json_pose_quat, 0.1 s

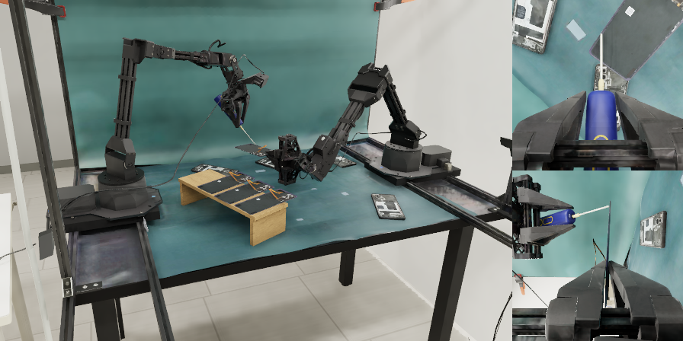R 47 4 122, 97 24 0, 0 -2 -100, 2. L 199 63 189, -8 -16 -98, -78 63 -4, 27. Camera -1128 477 553, 88 -31 -36, -33 -94 1
{"right": {"position": [0.047, 0.004, 0.122], "rotation": [0.554, -0.562, 0.431, -0.438], "gripper": 0.002}, "left": {"position": [0.199, 0.063, 0.189], "rotation": [0.071, 0.428, -0.899, 0.058], "gripper": 0.027}}

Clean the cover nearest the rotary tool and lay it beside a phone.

{"right": {"rotation": [0.554, -0.562, 0.430, -0.439], "gripper": 0.000}, "left": {"position": [0.183, 0.057, 0.189], "rotation": [0.077, 0.381, -0.920, 0.057], "gripper": 0.000}}
